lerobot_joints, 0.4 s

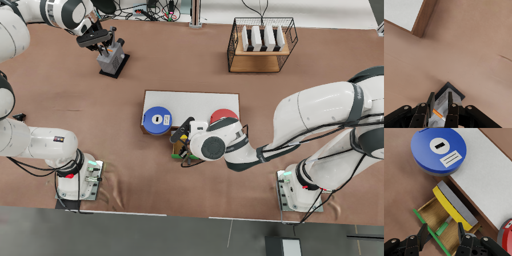R joints 44 1 38 -139 -45 149 69, 93 9 170, 38 22 -90, 76 -62 17, 53. L joints -1 -14 -12 -130 -3 117 142, 467 415 296, -1 0 -100, -44 90 0, 26. Camera -248 -16 1116, 40 1 -92, 5 -100 1
{"right_j1.pos": 44.4, "right_j2.pos": 1.2, "right_j3.pos": 38.4, "right_j4.pos": -138.9, "right_j5.pos": -45.4, "right_j6.pos": 149.2, "right_j7.pos": 68.8, "right_grip.pos": 59, "left_j1.pos": -1.1, "left_j2.pos": -14.3, "left_j3.pos": -12.5, "left_j4.pos": -129.9, "left_j5.pos": -2.7, "left_j6.pos": 116.8, "left_j7.pos": 142.3, "left_grip.pos": 29}

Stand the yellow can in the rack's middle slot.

{"right_j1.pos": 43.3, "right_j2.pos": -4.0, "right_j3.pos": 35.6, "right_j4.pos": -142.9, "right_j5.pos": -37.2, "right_j6.pos": 154.4, "right_j7.pos": 54.0, "right_grip.pos": 65, "left_j1.pos": -1.1, "left_j2.pos": -14.3, "left_j3.pos": -12.5, "left_j4.pos": -129.9, "left_j5.pos": -2.7, "left_j6.pos": 116.8, "left_j7.pos": 142.3, "left_grip.pos": 29}
